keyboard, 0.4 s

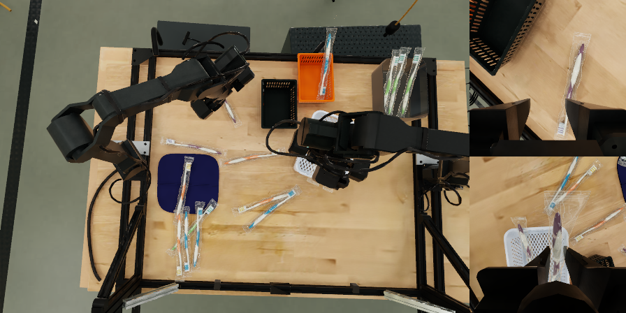R 217 702 55, -10 98 -19, -92 -2 39, 18. L -13 771 263, 28 94 21, -75 35 -56, 42. Camera 873, 0 100 10, 100 0 0

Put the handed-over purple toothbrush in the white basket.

R> d4 f64 w6 q1 l1 x18 L> a24 f44 w22 k10 e7 j14
